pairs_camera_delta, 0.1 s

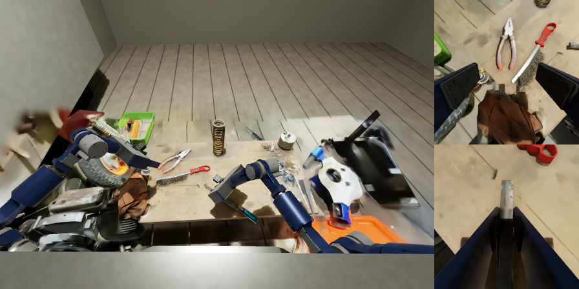R -5 201 827, -37 39 84, 64 -56 54, 18. L -289 65 810, 32 28 90, 78 47 -42, 83. Base. Camera 781, 0 -67 -75

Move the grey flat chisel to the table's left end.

R: position x=-54 y=+14 z=-8 rotation rx=+0.8 ry=-6.4 rz=-6.0 grip=-18 | L: position x=+0 y=+0 z=+0 rotation rx=+0.1 ry=+0.0 rz=+0.0 grip=-2 | base forward=+0 left=+0 turn_left=+0.0
